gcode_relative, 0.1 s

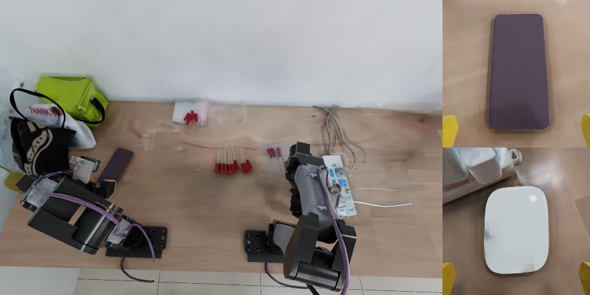R 129 -345 71, -17 -51 -84, -94 33 -1, 93. L 181 380 62, 64 -19 -74, -29 -96 0, 93. Camera -82 -38 842, 46 0 -89, 4 -100 2

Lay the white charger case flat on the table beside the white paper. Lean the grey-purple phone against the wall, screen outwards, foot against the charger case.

T1 G91 G1 X-0.3 Y0.2 Z-0.3 A0.0 B0.3 C0.0 S93.0
T2 G91 G1 X0.1 Y-0.2 Z-0.3 A-0.1 B-0.1 C-0.2 S93.0
